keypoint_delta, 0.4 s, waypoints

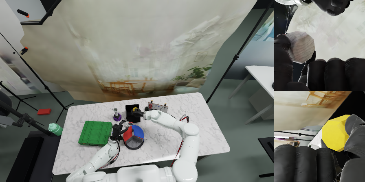R -50 1101 643, -20 64 75, 98 12 15, 42, tips -3 -108 204, -2 -165 202, -9 -122 125, 3 -126 100, 12 -120 79. L -117 1007 445, 93 -25 26, -35 -47 81, 44, tips -31 112 221, -24 165 202, -22 124 120, -8 125 110, 5 126 101. Camera 1296, -2 78 62, 100 3 0

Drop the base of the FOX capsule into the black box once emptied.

R501504500514502503488498498t500500500i500500500 L500500500506507488495494511t499500500i500500500
